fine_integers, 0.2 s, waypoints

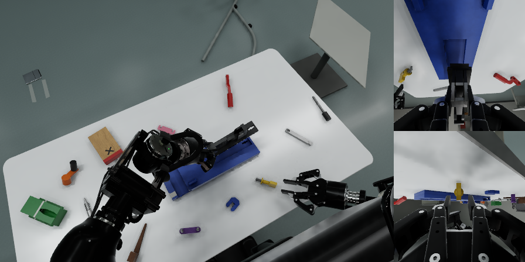R 195 -175 41, 63 59 -50, -67 74 1, 31. L 390 -10 116, 8 -66 -75, 100 5 6, 23. Camera 136 167 847, 40 -20 -89, -45 -89 0
19489,-17505,4128,-7640,19885,4539,3105,38973,-1011,11580,17513,18029,-5941,2347

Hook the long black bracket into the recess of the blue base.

19474,-17483,4103,-7645,19913,4518,3131,38839,-1063,9982,17790,18362,-6036,0
